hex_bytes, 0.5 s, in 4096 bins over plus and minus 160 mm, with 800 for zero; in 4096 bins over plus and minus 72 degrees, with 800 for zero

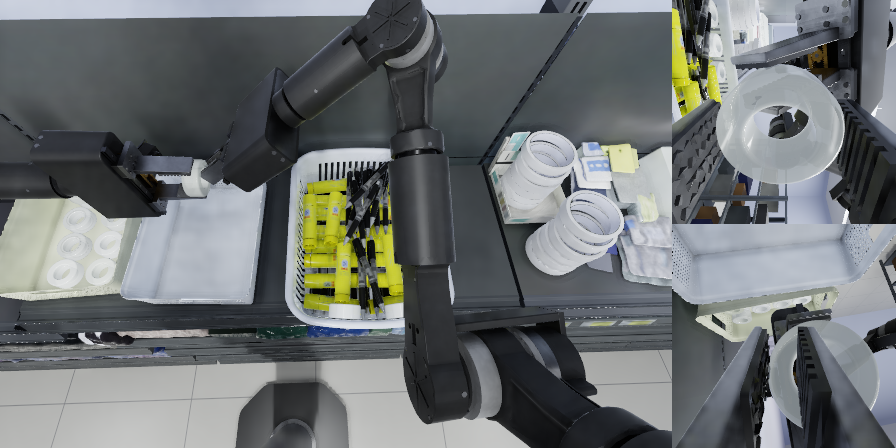R -160 352 257, -77 62 -14, 3 -18 -98, 13. L -187 348 239, 100 0 2, 0 -100 1, 48. Camera 554, 1 89 45, 100 -2 0

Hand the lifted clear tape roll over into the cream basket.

8678197678048007F1AE68097FD72E8077FF8007ED
